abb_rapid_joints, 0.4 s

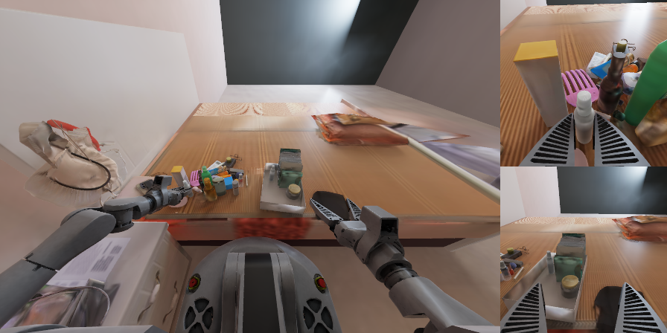R joints -128 3 8 -164 5 -18 6, 336 -257 216, 93 0 -37, 1 -100 1, 119. L joints 82 51 -15 -119 -54 36 4, 519 360 62, 77 -15 -62, -18 -98 0, 28. Base. Camera 46 27 643, 75 0 -66, 0 -100 0
T_ROB_R: MoveAbsJ [-127.9,3.1,8.0,-164.4,4.8,-17.9,5.7], vmax, fine, tool0;
T_ROB_R: g_MoveTo 119.0;
T_ROB_L: MoveAbsJ [81.9,51.4,-15.5,-119.2,-53.8,36.0,3.7], vmax, fine, tool0;
T_ROB_L: g_MoveTo 28.4;
Set_base [0.0,0.0,0.0];

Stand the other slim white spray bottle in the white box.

T_ROB_R: g_MoveTo 118.8;
T_ROB_L: MoveAbsJ [81.6,51.3,-15.3,-119.4,-54.0,36.5,4.6], vmax, fine, tool0;
T_ROB_L: g_MoveTo 16.4;
